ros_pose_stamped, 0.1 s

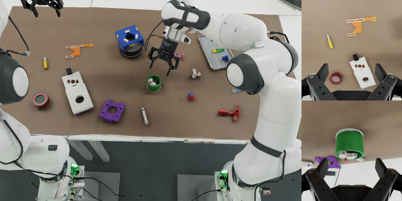R 444 -30 79, -64 30 -71, -43 -90 0, 87. L 554 443 306, -4 1 -100, 7 -100 -1, 88. Camera -181 9 1031, 44 0 -90, 3 -100 2
right_pose: {position: {x: 0.4436, y: -0.0304, z: 0.0789}, orientation: {x: -0.901, y: 0.205, z: 0.374, w: 0.084}}
right_gripper: {position: 0.0873}
left_pose: {position: {x: 0.5543, y: 0.4425, z: 0.3057}, orientation: {x: -0.999, y: -0.034, z: 0.019, w: 0.004}}
left_gripper: {position: 0.0878}

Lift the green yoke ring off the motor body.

right_pose: {position: {x: 0.4435, y: -0.0276, z: 0.0788}, orientation: {x: -0.900, y: 0.208, z: 0.375, w: 0.085}}
